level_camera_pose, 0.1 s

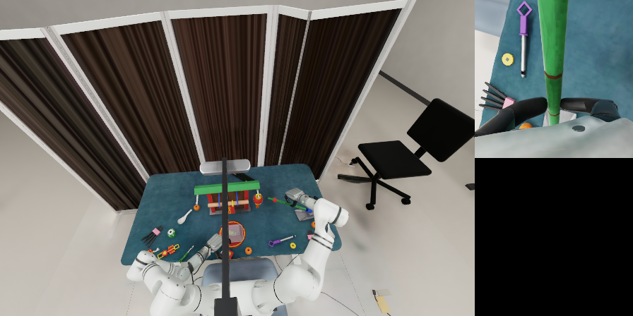R 294 1051 581, -14 96 -26, -37 19 91, 13, tips 3 106 105, -9 118 135, -14 82 80, -29 82 69, -48 84 66. L -117 1207 364, 53 80 -29, 48 0 88, 89, tips -1 73 131, 10 152 139, 14 82 76, 29 81 63, 47 85 58. Camera 1255, -3 73 69, 100 4 0
R573763395486596474463519591013t500500500i500500500m500500500r500500500l500500500 L471802341553580471548500588089t500500500i500500500m500500500r500500500l500500500

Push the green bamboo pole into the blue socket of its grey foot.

R574764395486596474463519591000 L471802341553580471548500588095
